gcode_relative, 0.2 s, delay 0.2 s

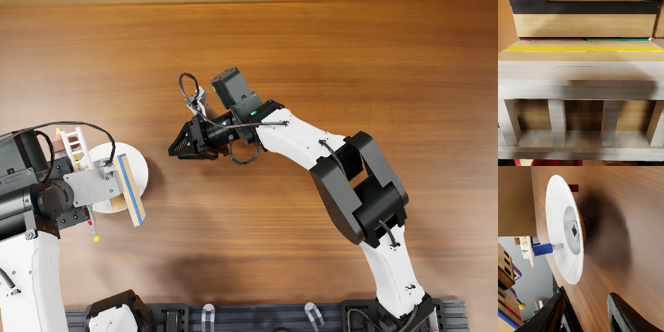R 331 173 82, -23 86 -45, 10 -44 -89, 31. L 225 344 195, 37 19 -91, -87 -26 -41, 63. Camera 33 30 903, 31 0 -95, -2 -100 0

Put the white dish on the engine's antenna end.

T1 G91 G1 X-1.2 Y6.4 Z-3.1 A0.0 B0.0 C0.0 S30.8
T2 G91 G1 X-5.3 Y10.8 Z1.5 A-0.1 B-1.0 C2.9 S52.5
